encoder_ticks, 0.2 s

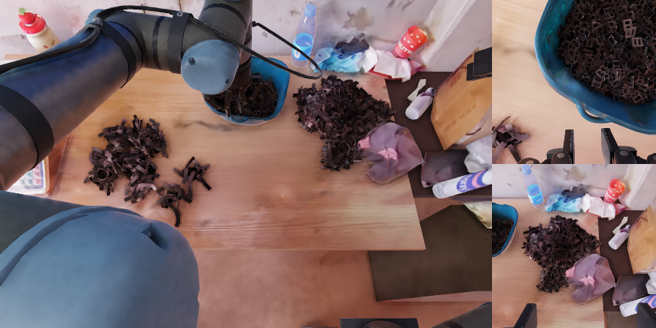R joints -72 -53 -111 -78 83 16, 373 -324 433, 51 1 -86, 1 -100 0, 88. L joints -100 -105 -101 -66 90 -30, 524 40 140, 0 0 -100, 34 -94 0, 27. Camera 86 13 753, 43 0 -90, 0 -100 0
1230,1442,784,1166,2987,2225,88,908,852,900,1297,3070,1703,27

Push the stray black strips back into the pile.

1230,1442,784,1166,2987,2225,88,927,952,761,1337,3069,1649,28
